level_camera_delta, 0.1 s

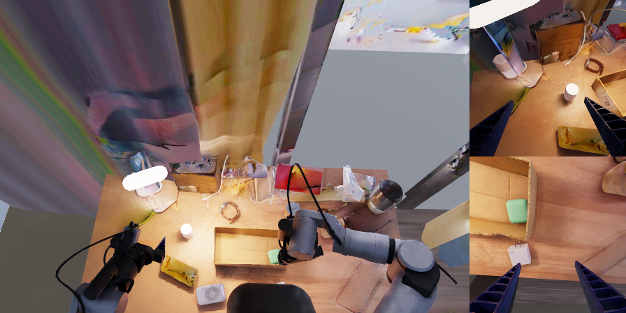R 215 1176 214, 8 100 -1, 98 -8 19, 77. L -278 1087 280, 23 58 78, 96 1 -29, 103. Camera 1328, 0 89 46, 100 0 0

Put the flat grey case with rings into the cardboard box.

R539518481499493509502
